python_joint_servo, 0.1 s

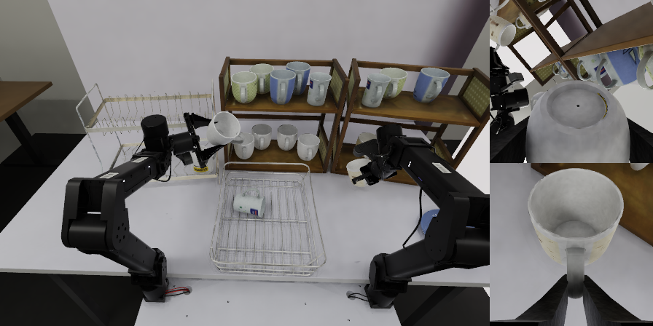R joints -4 70 58 -47 6 -25, 304 -342 119, 51 -12 -85, 26 -92 29, 13. L joints -2 72 45 25 62 -142, 327 142 267, 44 -90 -1, 73 35 59, 73. Camera -322 50 704, 76 2 -65, 2 -100 0
right.servo_j([-0.076, 1.223, 1.018, -0.813, 0.100, -0.440])
right.gripper.move(0.013)
left.servo_j([-0.032, 1.262, 0.793, 0.437, 1.086, -2.486])
left.gripper.move(0.073)

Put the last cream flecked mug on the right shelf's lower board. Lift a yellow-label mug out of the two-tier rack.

right.servo_j([-0.310, 1.230, 0.940, -0.528, -0.102, -0.303])
right.gripper.move(0.000)
left.servo_j([-0.093, 1.302, 0.857, 0.506, 1.107, -2.760])
left.gripper.move(0.033)
